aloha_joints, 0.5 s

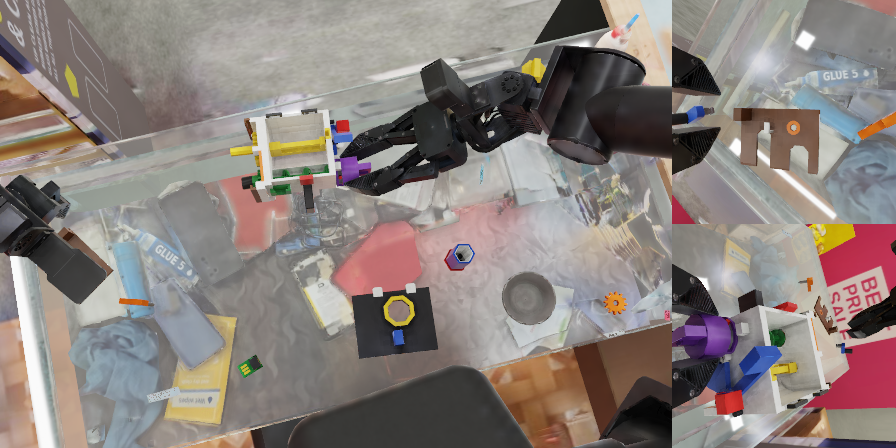R joints 73 -133 -34 -98 -84 -18 38, 417 -63 50, -2 87 -49, 97 -11 -23, 39. L joints -76 75 -77 -108 -23 -20 -80, 444 363 68, 20 14 -97, -58 82 -1, 29. Camera 167 23 961, 20 -5 -98, -24 -97 0
[-1.319, 1.307, -1.351, -1.892, -0.409, -0.344, -1.392, 0.28, 1.278, -2.318, -0.586, -1.707, -1.458, -0.321, 0.656, 0.38]

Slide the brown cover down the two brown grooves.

[-1.305, 1.322, -1.361, -1.921, -0.441, -0.330, -1.368, 0.29, 1.278, -2.318, -0.586, -1.707, -1.458, -0.321, 0.656, 0.00]
